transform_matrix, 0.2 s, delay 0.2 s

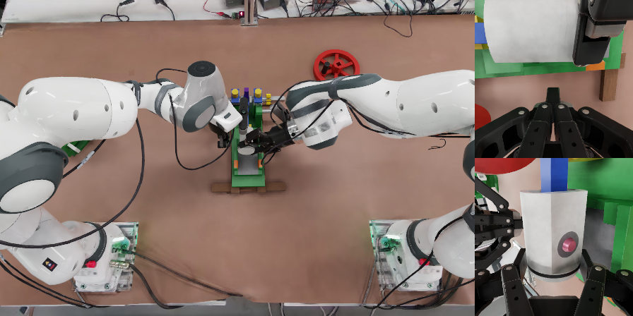R 306 18 122, -10 81 -57, -9 -58 -81, 60. L 332 89 111, -18 -11 -98, -98 3 18, 0. Camera -47 30 1042, 33 2 -94, -1 -100 -3
right matrix: 0.991 -0.090 -0.096 0.306 0.027 -0.580 0.814 0.018 -0.129 -0.810 -0.572 0.122; gripper: 0.060
left matrix: -0.007 -0.983 -0.183 0.332 -0.993 0.028 -0.112 0.089 0.115 0.181 -0.977 0.111; gripper: 0.000

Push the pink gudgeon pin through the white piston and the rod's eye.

right matrix: 0.992 -0.086 -0.095 0.307 0.025 -0.595 0.803 0.012 -0.125 -0.799 -0.588 0.106; gripper: 0.019
left matrix: -0.011 -0.984 -0.176 0.335 -0.992 0.033 -0.119 0.089 0.123 0.173 -0.977 0.105
